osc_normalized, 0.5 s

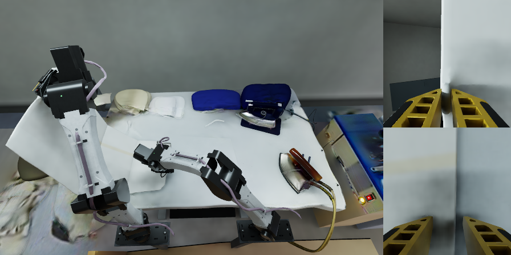R 278 166 25, 35 -1 -94, -5 -100 -1, 34. L 308 455 480, 31 88 -37, 0 -38 -92, 8. Camera -100 45 887, 56 -1 -83, -2 -100 -1

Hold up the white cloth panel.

[0.002, -0.001, -0.030, -0.002, -0.005, -0.005, 0.26, 0.000, 0.000, 0.000, 0.000, 0.000, 0.000, 1.00]
